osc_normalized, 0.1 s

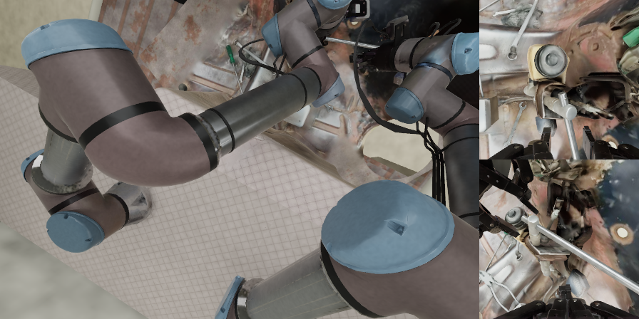R 723 -125 293, -3 53 -85, 74 -56 -37, 0. L 740 -1 316, 6 -3 -100, 100 6 6, 39. Camera 471 -31 1105, -27 11 -96, 43 -88 -22

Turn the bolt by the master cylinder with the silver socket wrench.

done
